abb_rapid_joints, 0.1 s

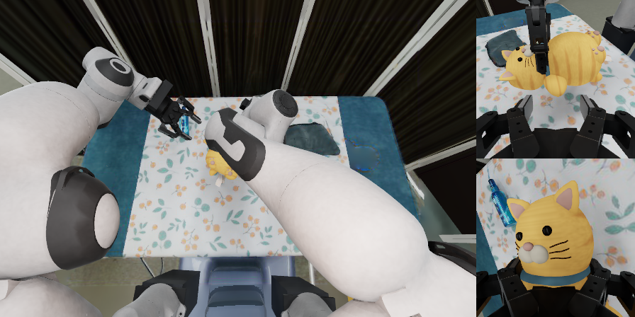R joints 42 15 -16 -124 47 149 -40, 546 43 167, 13 42 -90, -28 -85 -44, 71. L joints -3 28 14 -100 -48 90 94, 565 166 209, -28 -74 -62, -93 36 0, 59. Camera 217 -5 854, 36 2 -93, 5 -100 0
T_ROB_R: MoveAbsJ [41.6,14.9,-16.3,-124.2,47.4,148.8,-40.0], vmax, fine, tool0;
T_ROB_R: g_MoveTo 71.2;
T_ROB_L: MoveAbsJ [-2.9,28.0,13.8,-99.5,-48.0,90.1,94.0], vmax, fine, tool0;
T_ROB_L: g_MoveTo 59.5;

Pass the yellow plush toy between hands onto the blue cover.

T_ROB_R: MoveAbsJ [41.6,15.0,-16.4,-124.1,47.2,148.7,-39.9], vmax, fine, tool0;
T_ROB_R: g_MoveTo 32.6;
T_ROB_L: MoveAbsJ [-3.0,27.9,13.2,-100.5,-48.2,91.2,94.2], vmax, fine, tool0;
T_ROB_L: g_MoveTo 60.0;
